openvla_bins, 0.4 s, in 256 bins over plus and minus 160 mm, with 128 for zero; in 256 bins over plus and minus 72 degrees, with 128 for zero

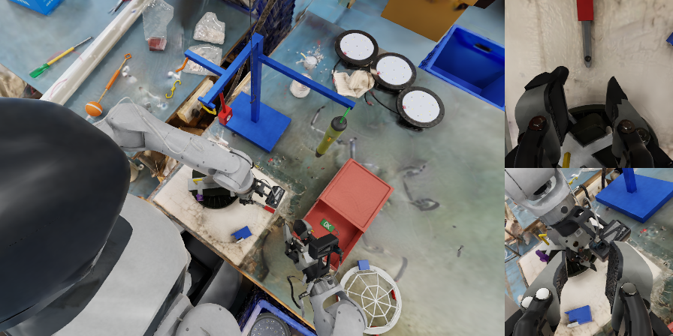R 106 153 678, -39 -81 44, 88 -18 43, 34. L 3 107 912, 24 41 88, -47 84 -27, 29. Camera 992, 0 -31 -95

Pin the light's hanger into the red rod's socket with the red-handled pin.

117 138 138 96 92 144 73 128 128 128 128 128 128 61
